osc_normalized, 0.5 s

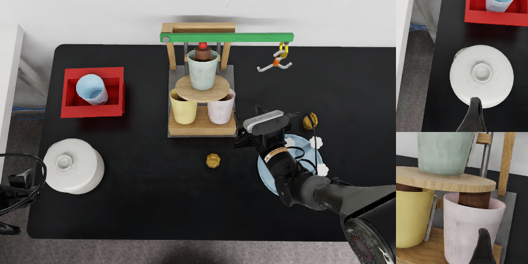R 398 -133 164, 85 31 -43, 31 -95 -6, 50. L 228 314 327, 55 4 -83, 8 -100 0, 57. Camera 149 -6 859, 28 -1 -96, -2 -100 0

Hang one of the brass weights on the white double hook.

[-0.342, 0.194, -0.228, -0.068, 0.147, 0.166, -0.16, 0.000, 0.000, 0.000, 0.000, 0.000, 0.000, -0.16]
